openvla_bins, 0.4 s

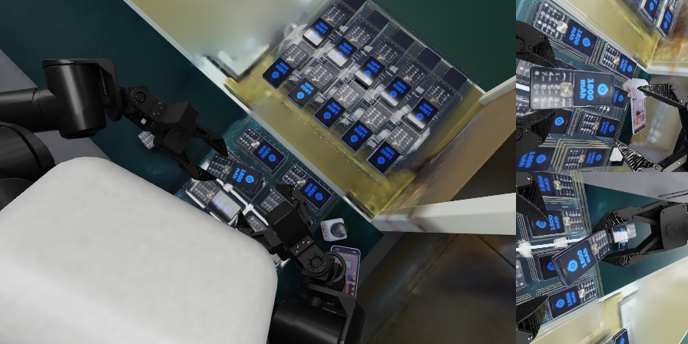R -1 58 717, -44 -46 77, 80 -58 10, 92. L -92 -13 760, 61 50 61, -42 86 -29, 55. Camera 891, 0 -17 -99

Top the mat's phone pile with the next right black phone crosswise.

128 128 128 128 128 128 255 110 108 155 122 124 51 111
